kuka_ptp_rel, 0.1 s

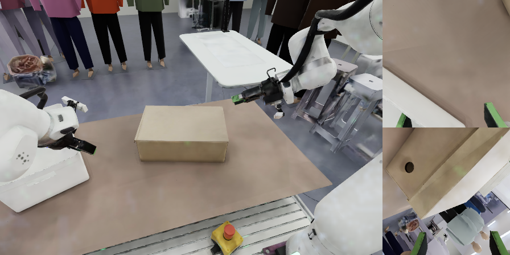R joints 8 -4 -28 -139 70 108 94, 497 -348 178, 27 86 -42, -59 50 63, 77. L joints -20 -16 -1 -158 -1 172 15, 465 227 103, 41 -19 -89, -52 -85 -6, 83. Camera -83 2 617, 72 -22 -66, -28 -96 1

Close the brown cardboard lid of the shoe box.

R: PTP_REL {A1 -0.30, A2 -0.73, A3 -0.23, A4 0.16, A5 -0.56, A6 -0.43, A7 0.55}
R: GRIP(82.8)
